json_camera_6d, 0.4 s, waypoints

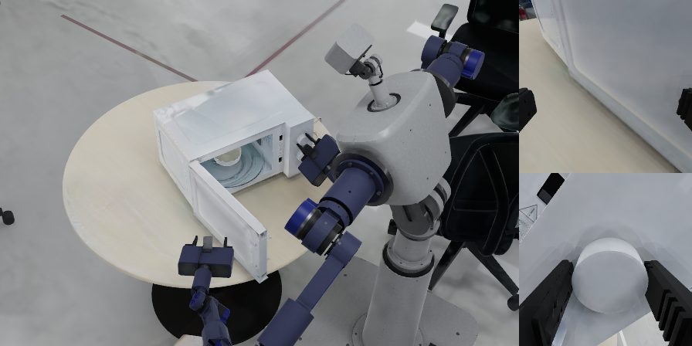R 150 -105 2344, -50 -61 61, 61 -75 -26, 38. L -145 202 2101, 7 -47 88, 100 5 -5, 82. Camera 1802, 0 -69 -72
{"right": {"position": [0.150, -0.105, 2.344], "rotation": [-0.615, -0.238, -0.752, 0.607, -0.752, -0.258], "gripper": 0.038}, "left": {"position": [-0.145, 0.202, 2.101], "rotation": [0.017, -0.879, -0.476, 0.998, 0.047, -0.050], "gripper": 0.082}}

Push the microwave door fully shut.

{"right": {"position": [0.150, -0.106, 2.344], "rotation": [-0.336, -0.501, -0.798, 0.794, -0.606, 0.045], "gripper": 0.000}, "left": {"position": [-0.136, 0.198, 2.106], "rotation": [0.018, -0.879, -0.476, 0.998, 0.048, -0.050], "gripper": 0.082}}
